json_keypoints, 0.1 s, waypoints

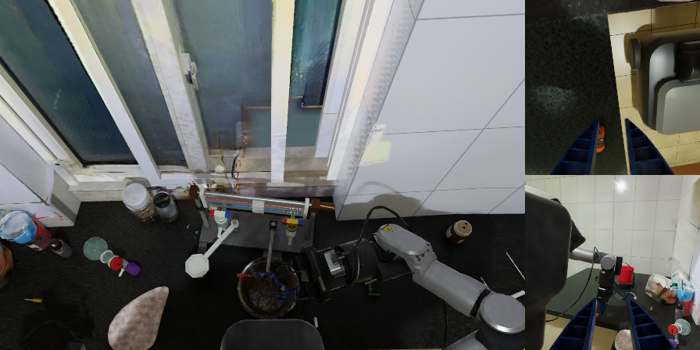R 242 -35 400, -30 94 15, 95 29 6, 30. L 43 474 61, -6 -8 -99, -8 -99 8, 26. Camera 45 -24 1316, 45 1 -89, -1 -100 -2
{"right": {"points": [278.5, -148.2, 381.7, 218.5, -42.6, 398.2, 266.3, -27.8, 401.4]}, "left": {"points": [50.9, 483.5, 180.4, 41.3, 451.2, 63.0, 44.9, 496.6, 59.1]}}

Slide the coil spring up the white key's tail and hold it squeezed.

{"right": {"points": [278.9, -148.1, 382.4, 218.9, -42.5, 398.7, 267.0, -27.7, 402.0]}, "left": {"points": [12.5, 496.6, 185.9, -6.5, 471.0, 67.8, -1.3, 518.0, 66.2]}}
